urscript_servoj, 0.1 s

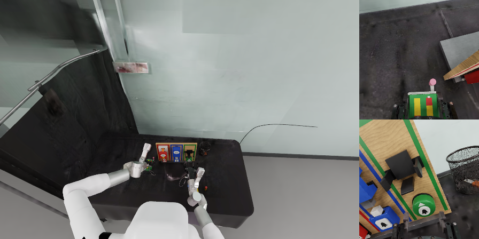R joints 4 11 -29 -82 36 -13 -15, 543 -101 70, 98 14 -11, 9 -92 -39, 54. L joints -73 46 101 -91 -104 16 39, 546 197 58, 64 -9 -76, -14 -99 0, 52. Camera -41 -64 1186, 67 5 -74, 8 -100 1
servoj([0.0715, 0.1981, -0.5018, -1.4317, 0.6213, -0.2200, -0.2642]) # right
rq_move(58) # right
servoj([-1.2687, 0.8106, 1.7680, -1.5930, -1.8204, 0.2723, 0.6747]) # left
rq_move(66) # left

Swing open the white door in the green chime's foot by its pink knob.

rq_move(73) # right
servoj([-1.2711, 0.8136, 1.7678, -1.5974, -1.8171, 0.2733, 0.6722]) # left
rq_move(125) # left
